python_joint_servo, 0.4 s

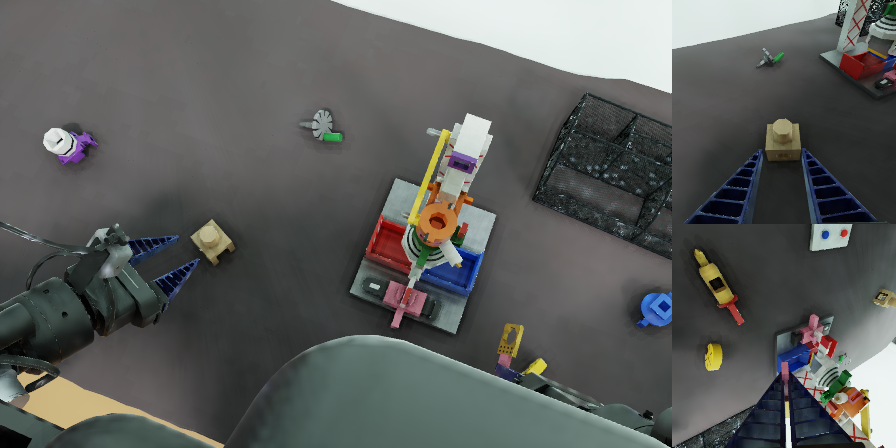R joints 12 -20 2 -138 -44 84 108, 264 -126 120, 28 49 -82, -8 87 49, 6. L joints 28 61 -26 -103 33 -21 86, 273 297 64, 81 -41 -43, -45 -89 0, 41. Camera 114 21 892, 30 12 -95, 36 -93 0
right.servo_j([0.218, -0.354, 0.040, -2.405, -0.775, 1.460, 1.879])
right.gripper.move(0.006)
left.servo_j([0.482, 1.062, -0.446, -1.797, 0.575, -0.362, 1.499])
left.gripper.move(0.041)

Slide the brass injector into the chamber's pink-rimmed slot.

right.servo_j([0.159, -0.296, 0.072, -2.099, -1.248, 1.253, 1.719])
right.gripper.move(0.000)
left.gripper.move(0.040)
